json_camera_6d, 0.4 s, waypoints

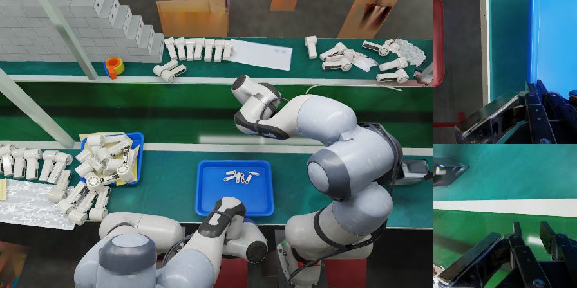R 287 -57 1160, 61 47 64, -78 19 60, 29. L 82 298 1128, -11 -6 99, 1 -100 -6, 7. Camera 1208, -1 -46 -89
{"right": {"position": [0.287, -0.057, 1.160], "rotation": [-0.161, 0.861, -0.483, -0.778, 0.191, 0.599], "gripper": 0.029}, "left": {"position": [0.082, 0.298, 1.128], "rotation": [-0.993, 0.001, -0.115, 0.006, -0.998, -0.065], "gripper": 0.007}}

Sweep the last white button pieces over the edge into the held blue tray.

{"right": {"position": [0.287, -0.057, 1.160], "rotation": [-0.161, 0.861, -0.483, -0.778, 0.191, 0.599], "gripper": 0.029}, "left": {"position": [0.100, 0.282, 1.144], "rotation": [-0.995, -0.009, -0.103, 0.018, -0.996, -0.083], "gripper": 0.000}}
